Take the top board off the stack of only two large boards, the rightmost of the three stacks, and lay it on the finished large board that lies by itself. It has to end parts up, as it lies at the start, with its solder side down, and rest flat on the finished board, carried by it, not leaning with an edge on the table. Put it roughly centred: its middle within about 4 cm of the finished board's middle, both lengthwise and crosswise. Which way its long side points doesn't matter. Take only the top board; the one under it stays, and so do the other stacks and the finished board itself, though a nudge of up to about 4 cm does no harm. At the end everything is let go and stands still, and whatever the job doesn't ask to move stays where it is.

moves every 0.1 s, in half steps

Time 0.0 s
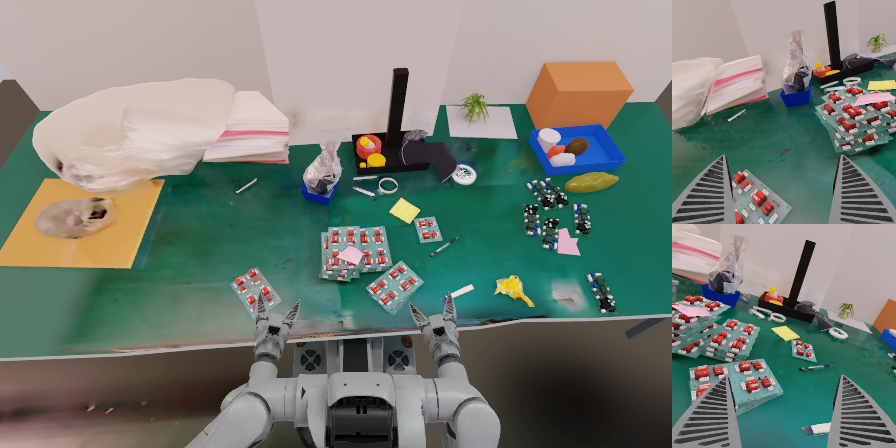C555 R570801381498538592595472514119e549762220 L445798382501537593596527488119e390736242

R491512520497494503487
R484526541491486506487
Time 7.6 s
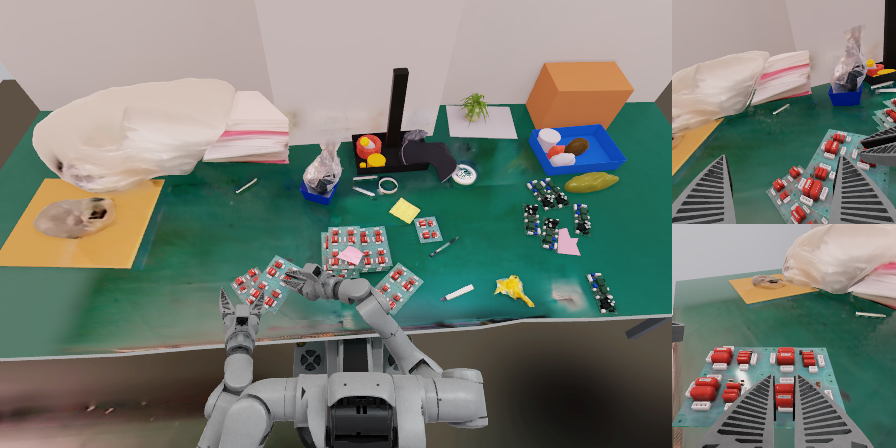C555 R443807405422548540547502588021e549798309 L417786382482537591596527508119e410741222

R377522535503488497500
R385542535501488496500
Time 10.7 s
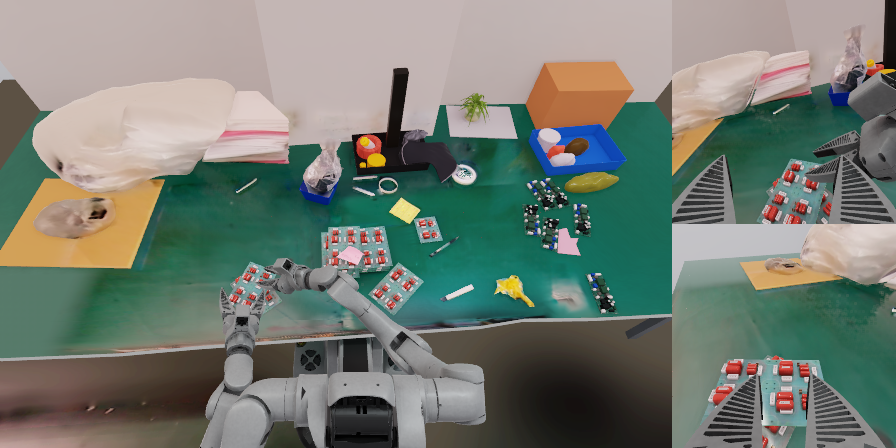C555 R422820412422554532538500593054e540790324 L417786382482537591596527508119e412743222

R504502499
hold
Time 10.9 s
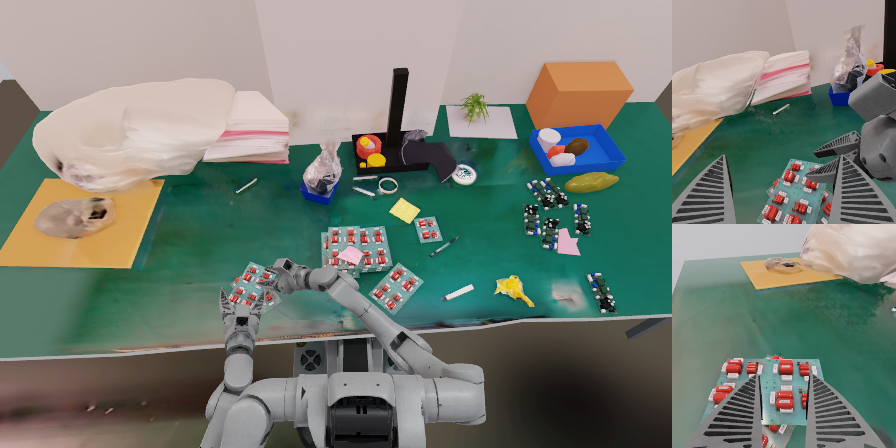C555 R422820412422554532538500593054e541790324 L417786382482537591596527508119e412743222

hold
hold
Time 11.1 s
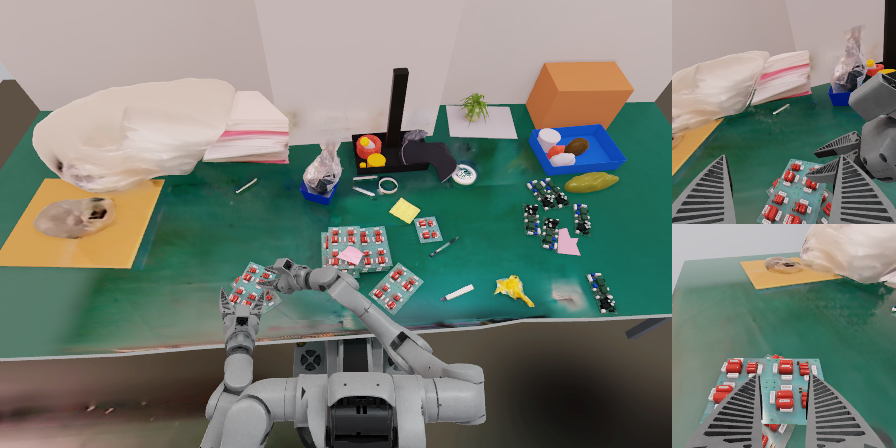C555 R422821412422554532538500593054e541790324 L417786382482537591596527508119e412743222

hold
hold
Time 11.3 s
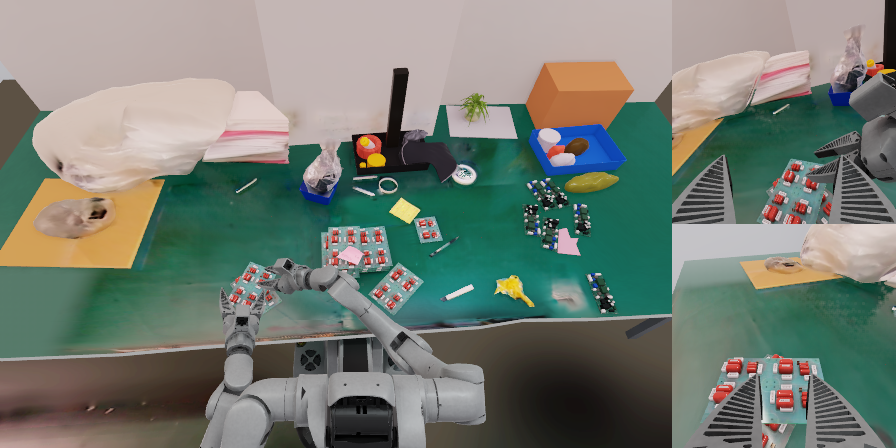C555 R423821412422554532538500593054e541790323 L417786382482537591596527508119e412743222

hold
hold
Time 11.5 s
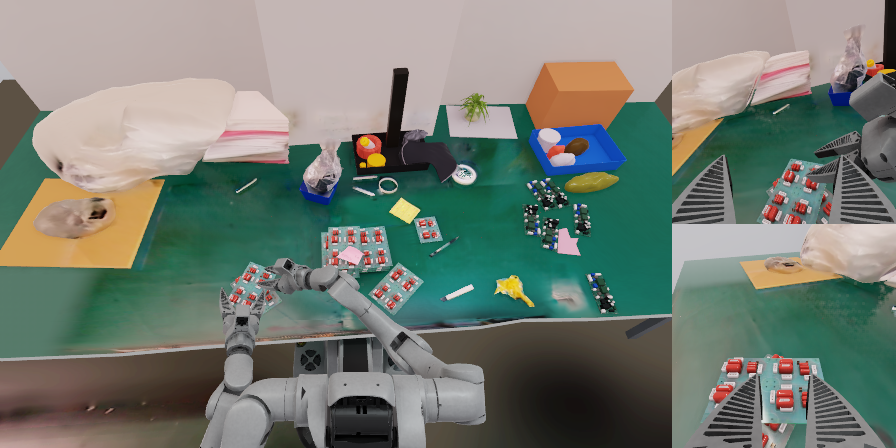C555 R423821412422554532538500593054e541790323 L417786382482537591596527508119e412743222

hold
hold
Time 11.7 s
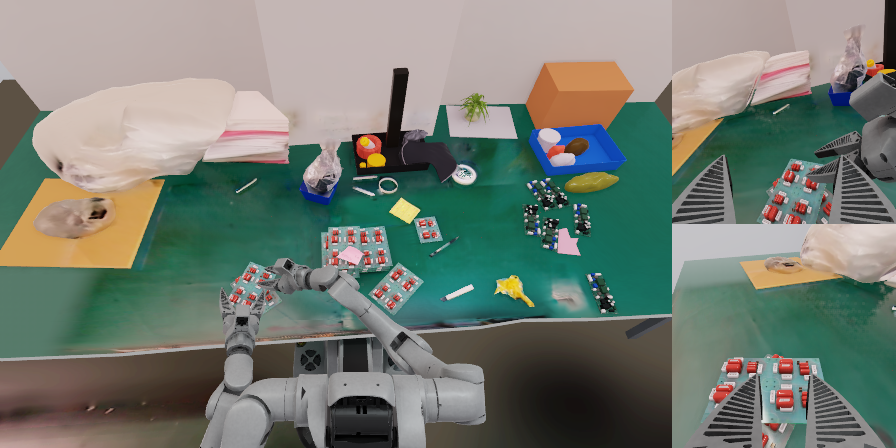C555 R423821412422554532538500593054e541790323 L417786382482537591596527508119e412743222

hold
hold
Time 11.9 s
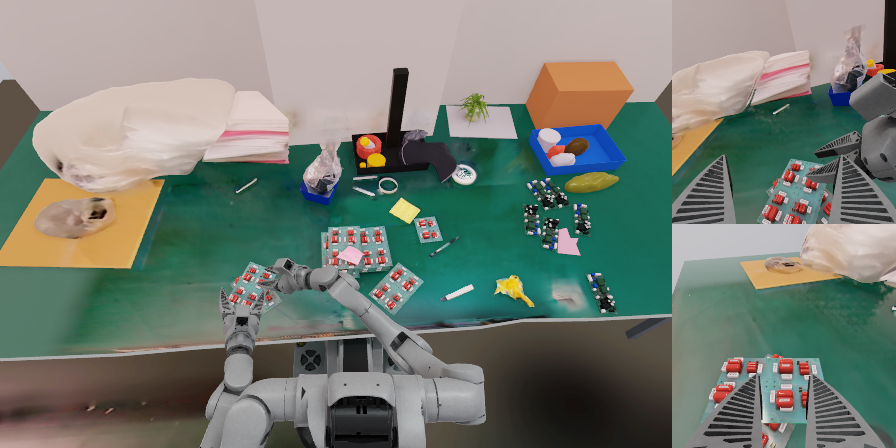C555 R423821412422554532538500593054e541790323 L417786382482537591596527508119e412743222

done
